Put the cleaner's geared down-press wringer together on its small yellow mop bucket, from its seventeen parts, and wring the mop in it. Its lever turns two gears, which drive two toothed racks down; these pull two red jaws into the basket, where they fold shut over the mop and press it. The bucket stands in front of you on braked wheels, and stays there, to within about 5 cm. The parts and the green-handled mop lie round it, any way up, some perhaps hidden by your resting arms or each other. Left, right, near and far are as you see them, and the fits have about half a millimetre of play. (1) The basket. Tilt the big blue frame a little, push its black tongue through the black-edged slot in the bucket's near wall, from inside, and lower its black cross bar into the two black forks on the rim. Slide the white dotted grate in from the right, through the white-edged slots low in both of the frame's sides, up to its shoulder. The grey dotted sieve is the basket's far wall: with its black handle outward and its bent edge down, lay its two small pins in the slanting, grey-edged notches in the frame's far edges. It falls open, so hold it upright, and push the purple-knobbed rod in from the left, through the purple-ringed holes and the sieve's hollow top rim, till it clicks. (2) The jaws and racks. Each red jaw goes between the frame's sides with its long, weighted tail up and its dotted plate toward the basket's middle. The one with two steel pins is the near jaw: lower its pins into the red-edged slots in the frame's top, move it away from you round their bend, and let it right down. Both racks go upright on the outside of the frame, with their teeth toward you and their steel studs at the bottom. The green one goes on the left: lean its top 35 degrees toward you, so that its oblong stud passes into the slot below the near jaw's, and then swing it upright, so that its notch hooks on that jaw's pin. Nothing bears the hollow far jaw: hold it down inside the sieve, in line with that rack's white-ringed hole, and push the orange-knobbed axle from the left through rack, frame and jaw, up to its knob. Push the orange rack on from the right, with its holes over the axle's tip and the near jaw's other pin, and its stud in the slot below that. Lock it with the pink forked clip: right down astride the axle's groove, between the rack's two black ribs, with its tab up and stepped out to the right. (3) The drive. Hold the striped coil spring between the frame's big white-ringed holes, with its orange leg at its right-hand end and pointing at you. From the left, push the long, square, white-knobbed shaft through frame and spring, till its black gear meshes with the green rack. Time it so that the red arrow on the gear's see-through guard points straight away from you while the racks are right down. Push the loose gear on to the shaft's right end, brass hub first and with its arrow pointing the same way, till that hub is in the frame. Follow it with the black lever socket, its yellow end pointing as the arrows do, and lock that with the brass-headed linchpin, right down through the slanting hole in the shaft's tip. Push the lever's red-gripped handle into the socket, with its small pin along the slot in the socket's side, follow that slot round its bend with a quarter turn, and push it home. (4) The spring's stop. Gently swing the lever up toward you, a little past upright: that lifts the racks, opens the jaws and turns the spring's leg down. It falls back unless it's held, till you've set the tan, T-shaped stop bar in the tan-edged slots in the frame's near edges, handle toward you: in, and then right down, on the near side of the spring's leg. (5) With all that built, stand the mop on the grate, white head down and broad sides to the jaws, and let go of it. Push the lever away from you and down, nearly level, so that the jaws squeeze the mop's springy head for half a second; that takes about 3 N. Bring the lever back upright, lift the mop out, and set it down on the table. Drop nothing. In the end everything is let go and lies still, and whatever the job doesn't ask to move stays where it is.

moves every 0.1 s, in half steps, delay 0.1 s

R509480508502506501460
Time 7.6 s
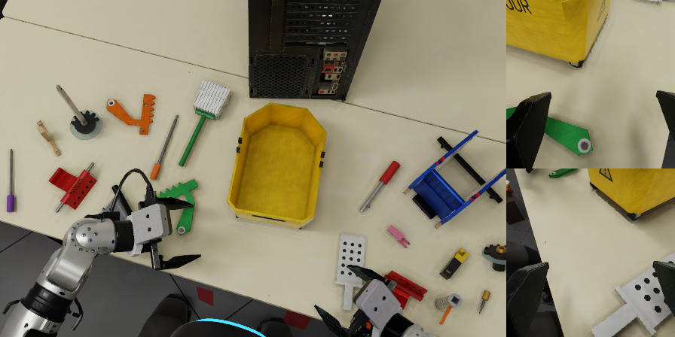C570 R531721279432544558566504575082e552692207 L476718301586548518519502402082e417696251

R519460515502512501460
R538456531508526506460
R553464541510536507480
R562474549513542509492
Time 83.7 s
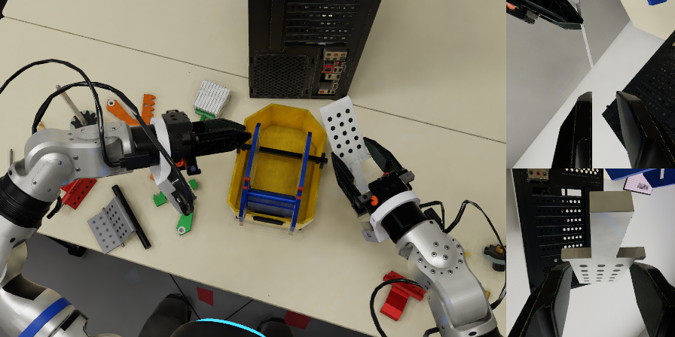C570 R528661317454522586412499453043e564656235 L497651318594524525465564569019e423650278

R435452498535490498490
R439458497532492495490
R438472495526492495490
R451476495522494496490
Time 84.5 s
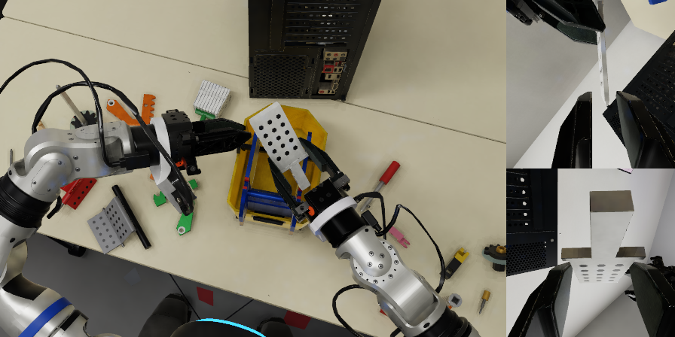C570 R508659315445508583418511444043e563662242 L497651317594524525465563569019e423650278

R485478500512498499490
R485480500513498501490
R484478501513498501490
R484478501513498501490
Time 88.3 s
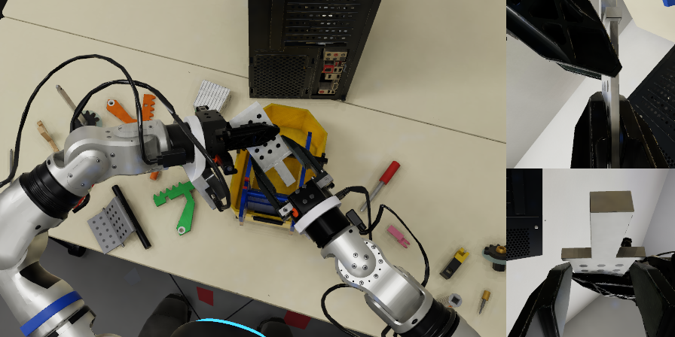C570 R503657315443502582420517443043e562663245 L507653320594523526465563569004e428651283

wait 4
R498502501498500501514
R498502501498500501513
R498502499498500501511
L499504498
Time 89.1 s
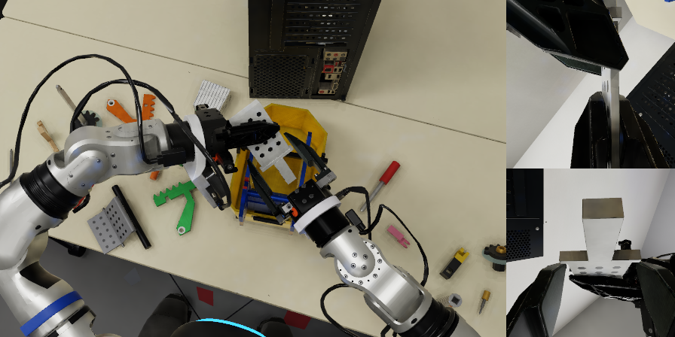C570 R503657315443503582419517444054e562663245 L507653320594523527465563569004e428651283

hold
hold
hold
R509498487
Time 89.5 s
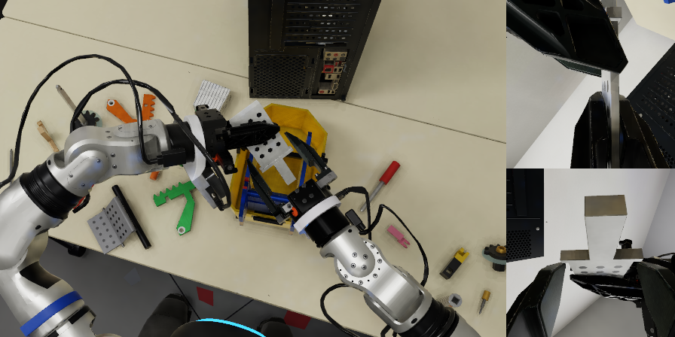C570 R503657315443503582419516444055e562663245 L507653320594523526465563569004e428651283

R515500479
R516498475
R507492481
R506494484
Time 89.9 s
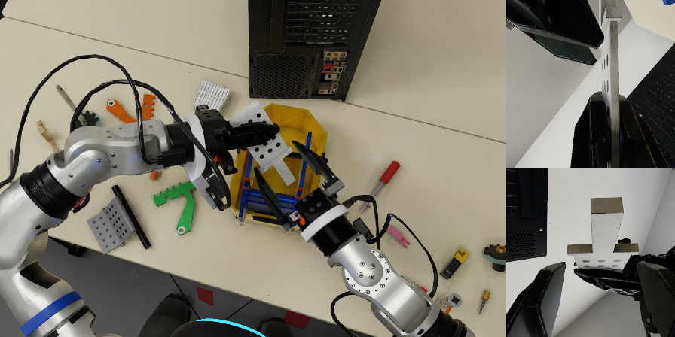C570 R506658312444504583419517444055e564662241 L507653320594523526465563569004e428651283

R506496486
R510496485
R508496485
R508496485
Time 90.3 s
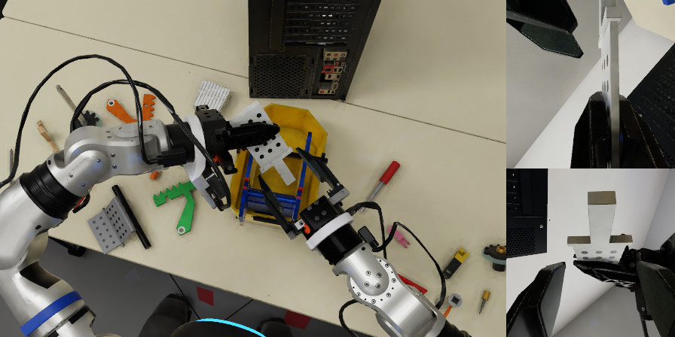C570 R507657309443503582419517444055e564661238 L507653320594523526465563569004e428651283

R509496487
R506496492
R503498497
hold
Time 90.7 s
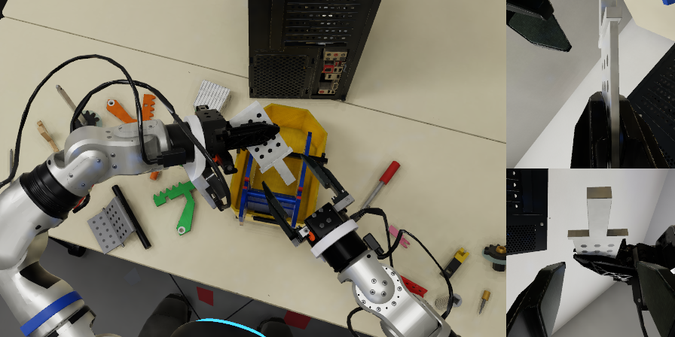C570 R508657307443503582419517443055e565659235 L507653320594523526465563569004e428651283

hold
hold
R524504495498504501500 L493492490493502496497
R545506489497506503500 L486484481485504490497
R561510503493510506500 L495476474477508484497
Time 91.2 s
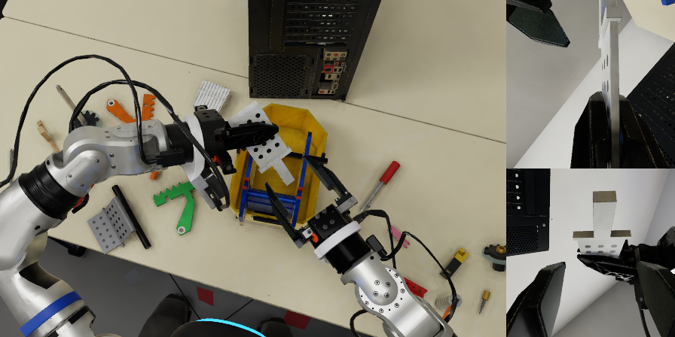C570 R511658307444504583419516444055e565659233 L506653320594523526465564568004e428651283

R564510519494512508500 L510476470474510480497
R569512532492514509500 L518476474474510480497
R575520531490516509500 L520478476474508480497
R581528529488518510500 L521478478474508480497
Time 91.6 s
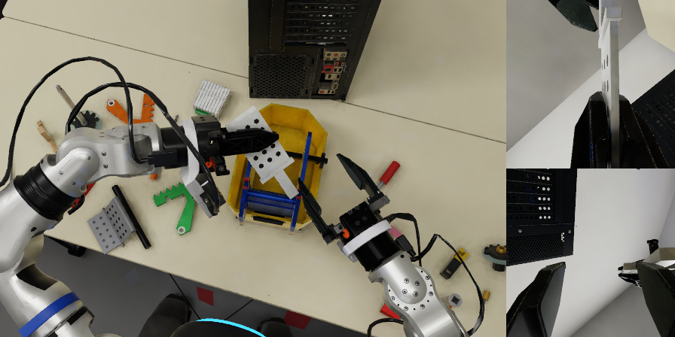C570 R521660310450505586414510449055e565657228 L507650315597517519475576560004e427651283

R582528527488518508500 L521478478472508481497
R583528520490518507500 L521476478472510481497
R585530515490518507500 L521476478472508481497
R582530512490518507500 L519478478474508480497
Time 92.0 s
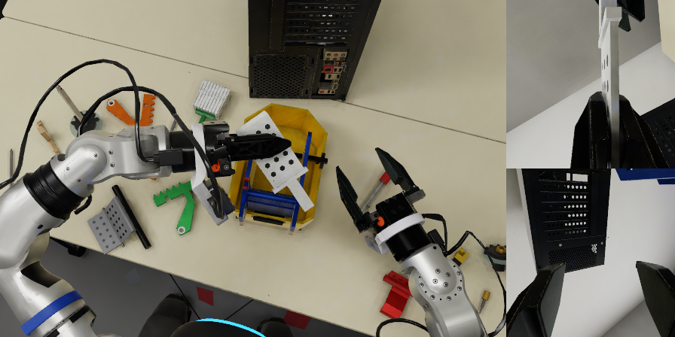C570 R535665314458509590409503458055e565658228 L511646312599509512486587548004e429652284

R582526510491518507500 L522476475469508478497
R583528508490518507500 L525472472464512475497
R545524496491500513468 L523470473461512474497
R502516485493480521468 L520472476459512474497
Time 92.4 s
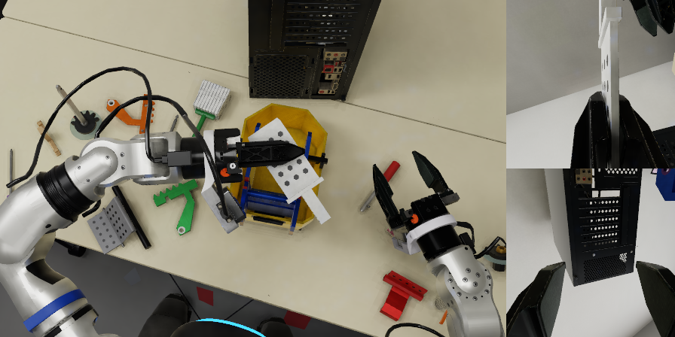C570 R548669315465513593406497466049e565659227 L515643308600499506499595531004e430653285

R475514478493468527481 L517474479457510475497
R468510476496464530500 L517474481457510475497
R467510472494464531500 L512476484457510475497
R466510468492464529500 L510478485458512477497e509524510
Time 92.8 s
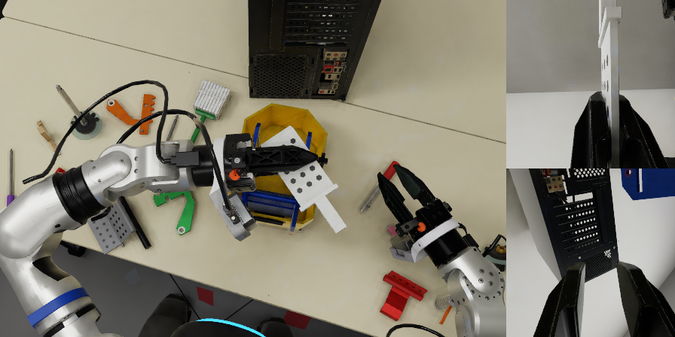C570 R544671312447509584416482449024e565661228 L518640305599485502515599507004e431655287

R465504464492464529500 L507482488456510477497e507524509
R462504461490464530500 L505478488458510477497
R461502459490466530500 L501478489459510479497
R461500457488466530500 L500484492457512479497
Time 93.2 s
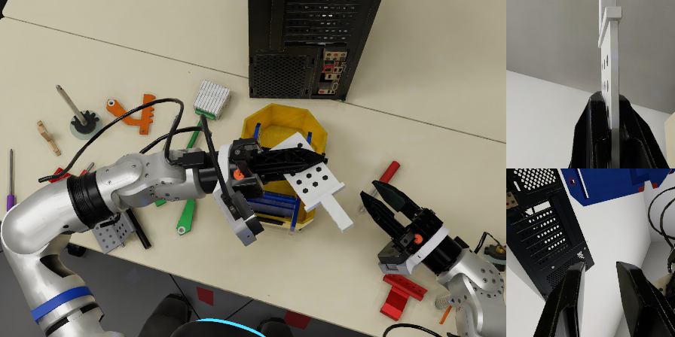C570 R537672305428501570434467433024e565663229 L519638303596473503527594481004e432659288

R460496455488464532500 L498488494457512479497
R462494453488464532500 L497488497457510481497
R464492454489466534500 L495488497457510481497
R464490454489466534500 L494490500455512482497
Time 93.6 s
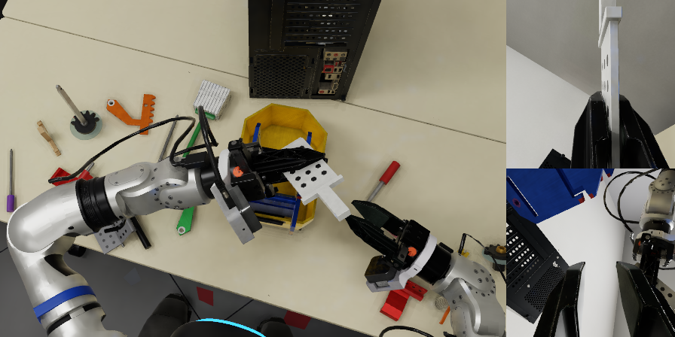C570 R531671297416490553457453423024e565664229 L519636304593463507536583457004e433662289

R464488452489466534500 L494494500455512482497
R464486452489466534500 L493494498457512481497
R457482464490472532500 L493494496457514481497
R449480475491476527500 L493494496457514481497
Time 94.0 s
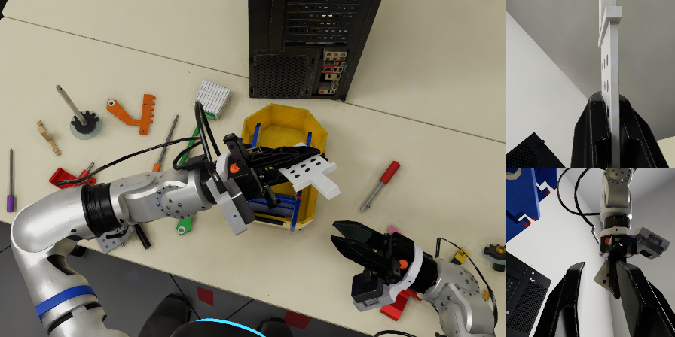C570 R524668290410476537482443420024e565666230 L518636305589456513541564435004e433665289

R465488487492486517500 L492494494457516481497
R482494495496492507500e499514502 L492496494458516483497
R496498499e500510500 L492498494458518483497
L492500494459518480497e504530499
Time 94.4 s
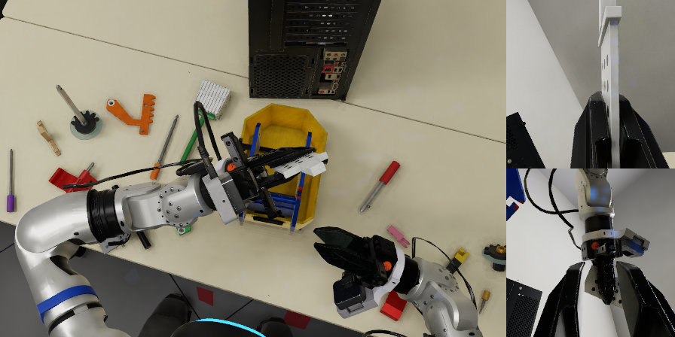C570 R519666287410468530495440420024e565668231 L516637306586452519541541418004e433668289

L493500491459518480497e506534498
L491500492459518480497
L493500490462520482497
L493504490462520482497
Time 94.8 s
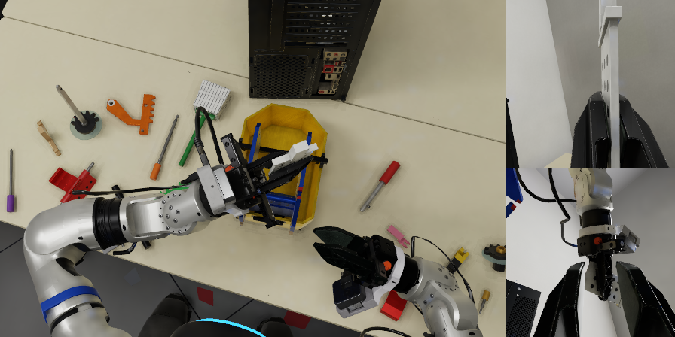C570 R519666287410468530495440420024e565669231 L515638306582448524536514408004e434674288

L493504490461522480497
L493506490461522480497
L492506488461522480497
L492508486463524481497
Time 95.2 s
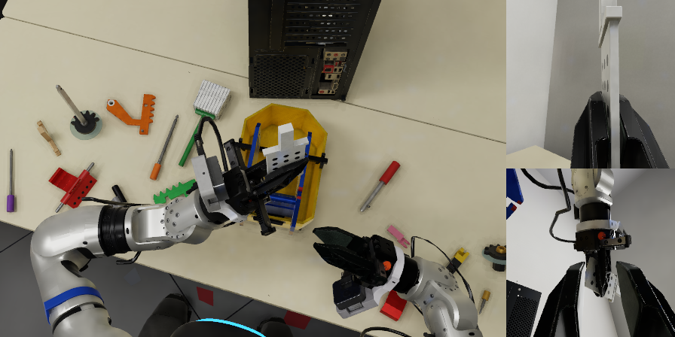C570 R519666287410468530495440420024e565669231 L514641306579446529526487404004e434678288

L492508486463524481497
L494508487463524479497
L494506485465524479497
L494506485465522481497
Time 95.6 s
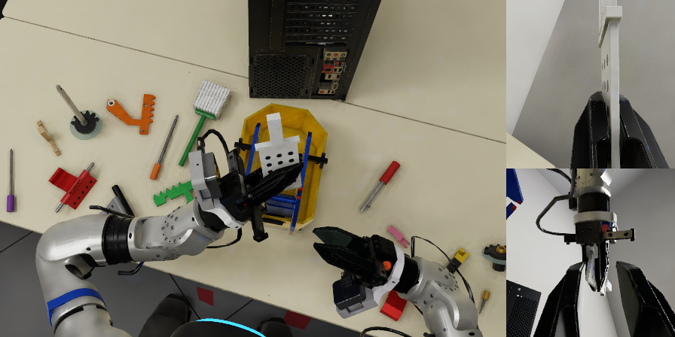C570 R519666287410468530495440420024e565669231 L513644306577445533512462408004e435682286

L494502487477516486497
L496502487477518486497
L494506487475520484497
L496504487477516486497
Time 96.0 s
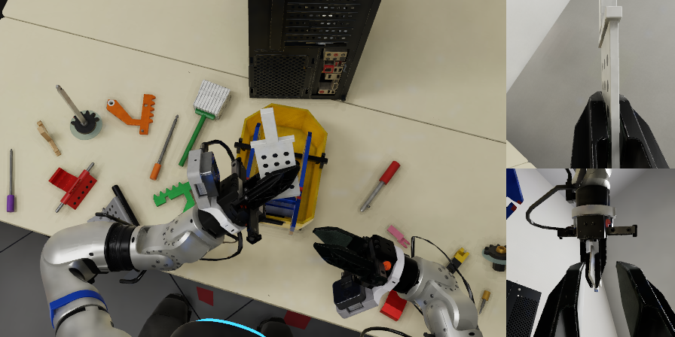C570 R519666287410468530495440420024e565669231 L512646305576445536501446416004e435686285

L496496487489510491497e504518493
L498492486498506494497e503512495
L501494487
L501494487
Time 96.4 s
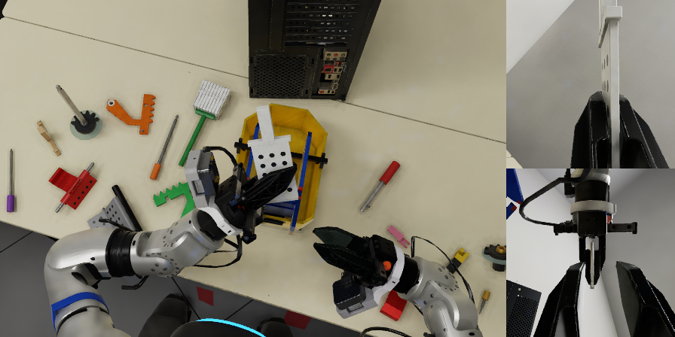C570 R519666287410468530495440420024e565669231 L512647305574445538495439421004e436689284

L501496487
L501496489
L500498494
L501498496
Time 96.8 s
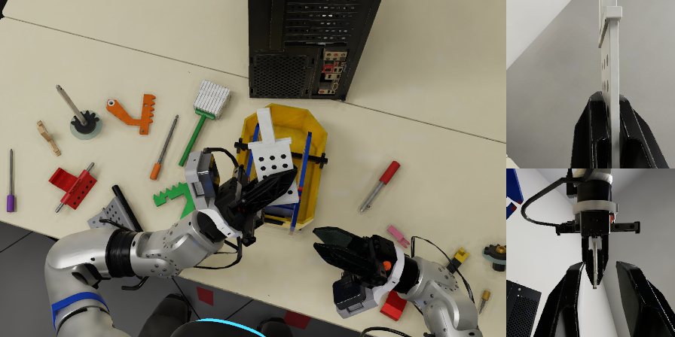C570 R519666287410468530495440420024e565669231 L512646304574444536493439421004e436689284

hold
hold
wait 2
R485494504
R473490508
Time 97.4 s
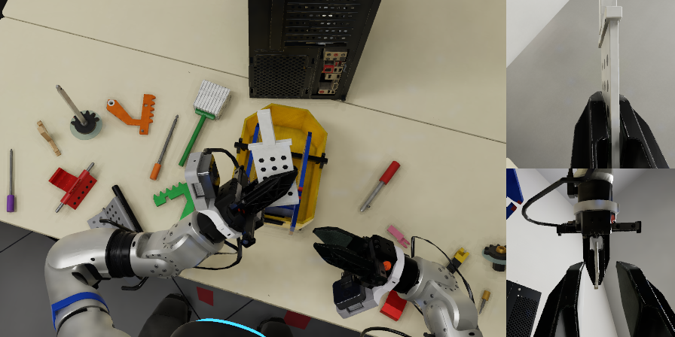C570 R519666288410469530495440421024e565669231 L512646304575444536493440421004e436689284

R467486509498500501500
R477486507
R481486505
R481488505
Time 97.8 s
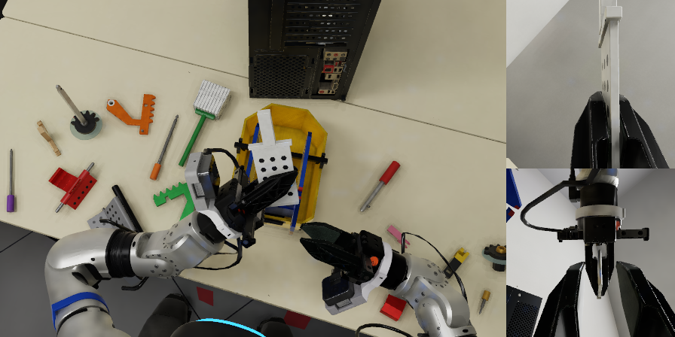C570 R514665289409471531493439421024e565669232 L512646304575444536493440420004e436689284

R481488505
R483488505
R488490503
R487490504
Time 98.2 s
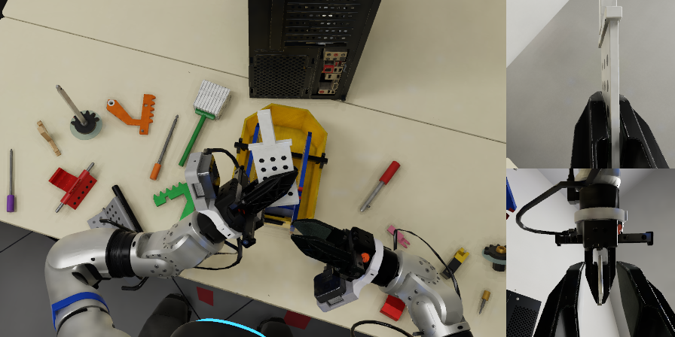C570 R512664290409471531493439421024e565670233 L512646304575444536493440420004e436689284

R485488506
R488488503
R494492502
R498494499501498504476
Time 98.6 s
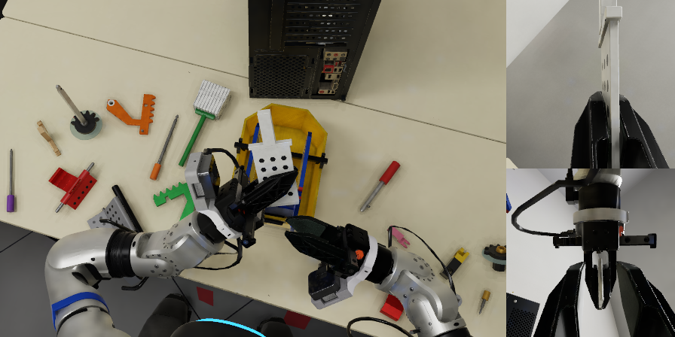C570 R510664291410471531493439421024e565670234 L512646304575444536493440420004e436689284

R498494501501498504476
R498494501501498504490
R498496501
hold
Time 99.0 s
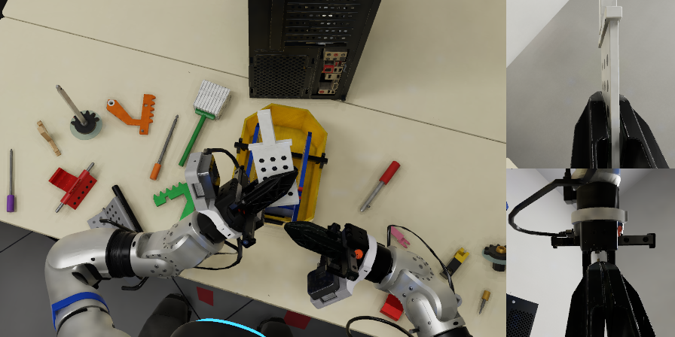C570 R509663291410470530494439421000e565670234 L512646304575444536493440420004e436689284

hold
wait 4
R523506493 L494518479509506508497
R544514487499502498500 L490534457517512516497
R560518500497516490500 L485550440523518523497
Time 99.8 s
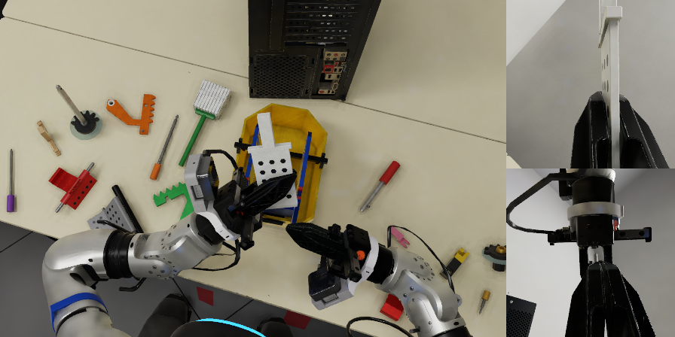C570 R511663290410468530496439421000e565670233 L511648302577445533493442419004e434688283

R563516511496524485500 L486554435526522524497
R545506512499520488500 L491538453519516515497
R546500501499522488500 L492542459517518516497
R554498491498526484500 L490556457520520519497
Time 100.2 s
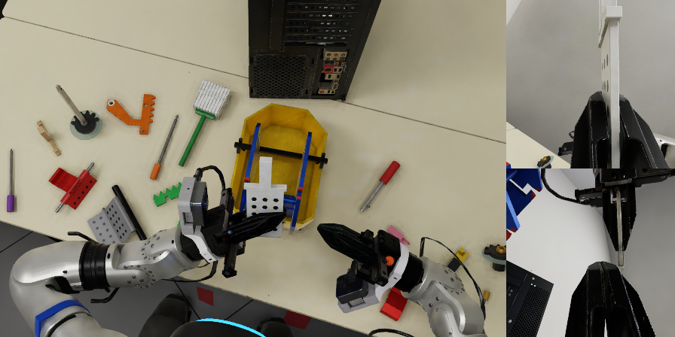C570 R521666291412475541482438424000e565665228 L509656293586452518491452413004e425685278

R541496490498522486500 L491550469515514517497
R531490485500518485500 L492554473515516517497
R531494479501520481500 L490564472516518520497
R526496482501516481500 L490560480514514519497
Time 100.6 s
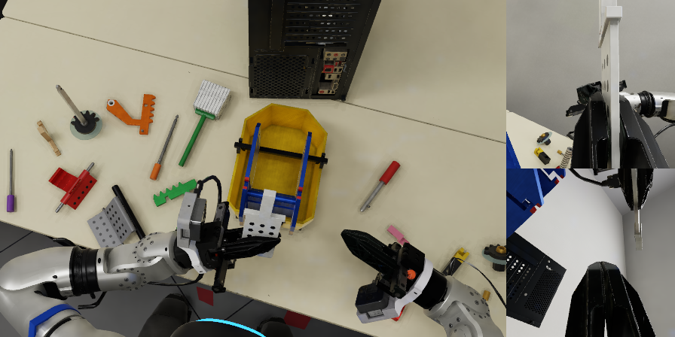C570 R529666289417485554465438429000e564657223 L507664286591460503486461409004e421683275

R522494481503514482500 L492562479516514518497
R527500478500518479500 L492570477518516520497
R526504482499518482500 L493564483514514519497
R506512500490514501523 L493568483516514518497e499514488
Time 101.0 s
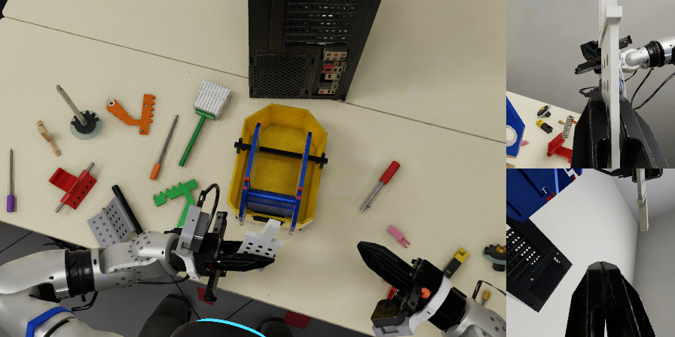C570 R533665285421495561451445432000e560645219 L506675282595470490481470407004e419683273

R494520514480512518523 L493576481518516520497e501518489
R492522515478512517516 L494564485517514516497
R488522518475512522500 L496564485519514517497
R485526521472514525500 L494574479518516520497
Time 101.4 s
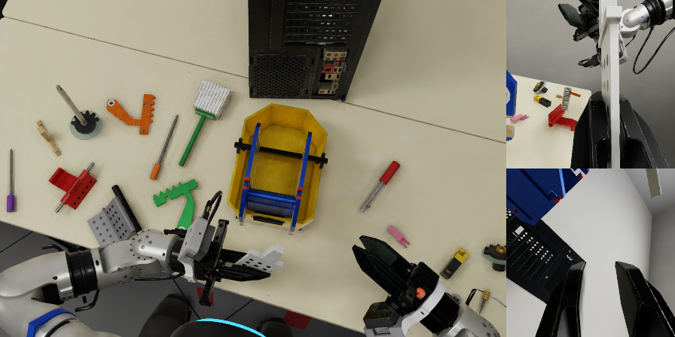C570 R532667287426495567451436441022e559644219 L505686279596482478475478406004e420685272

R482528526469514530500 L496556485513512515497
R480528524467514530500 L496528495504506507497
R480528524467514530500 L498508499
R480528524466514528500 L498504501
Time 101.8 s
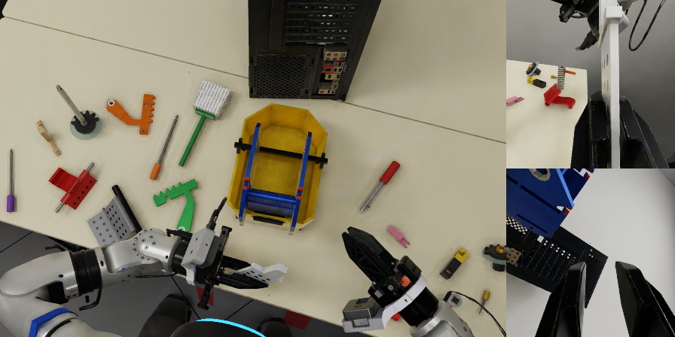C570 R529671291433494574460419458022e561648220 L505694276595491471470483406004e421686272

R482526524466514528500
R483526521466514528500
R487526520466516528500
R488526518464516527500
